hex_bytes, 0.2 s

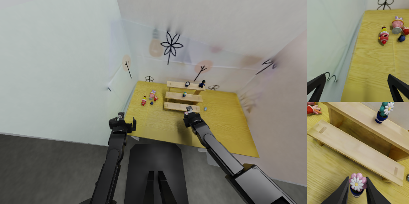R 236 570 231, -6 65 76, 92 -26 29, 27. L -180 526 182, -10 56 82, 99 15 2, 99. Base. Camera 676, 0 86 50, 100 0 0

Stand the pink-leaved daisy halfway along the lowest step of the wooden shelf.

87580785774396F8DFE8A80080080080080080002D800800800
